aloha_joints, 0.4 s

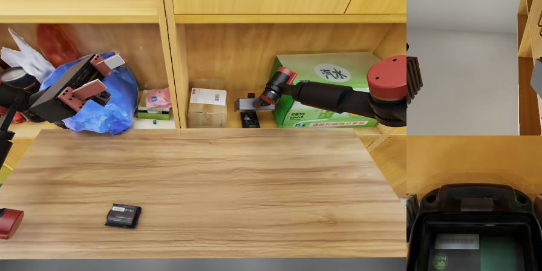R joints -7 99 -40 -27 86 36 55, 756 -203 -26, 66 -1 -75, 0 -100 1, 69. L joints 39 69 -66 -78 -147 72 -110, 419 167 366, -21 -87 44, 98 -20 7, 70. Torso joints 417. Base. Head 0 50. Camera 108 -2 559, 64 0 -77, 0 -100 0
[0.678, 1.210, -1.147, -1.368, -2.572, 1.254, -1.915, 1.00, -0.128, 1.727, -0.706, -0.467, 1.504, 0.622, 0.967, 0.99, 0.417, 0.000, 0.000, 0.000, 0.000, 0.871]

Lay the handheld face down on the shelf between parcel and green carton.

[0.678, 1.210, -1.147, -1.368, -2.572, 1.254, -1.915, 1.00, -0.123, 1.727, -0.696, -0.465, 1.518, 0.634, 0.948, 1.00, 0.417, 0.000, 0.000, 0.000, 0.000, 0.870]
